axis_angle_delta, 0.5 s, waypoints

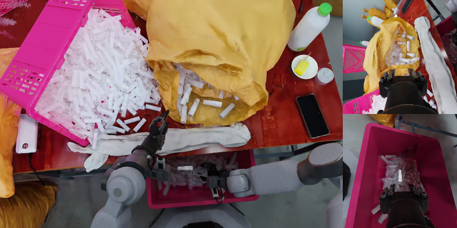R 314 -26 -262, 26 37 -89, 96 -3 27, 49. L 472 103 167, 69 -43 -58, -61 10 -79, 49. Camera 241 120 1144, 24 -3 -97, -12 -99 0

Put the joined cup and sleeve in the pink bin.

right position: -1.2 -0.8 5.2; rotation: 0.94 0.23 0.24 0.7; gripper: 5.0
left position: 0.0 0.0 0.0; gripper: 5.0
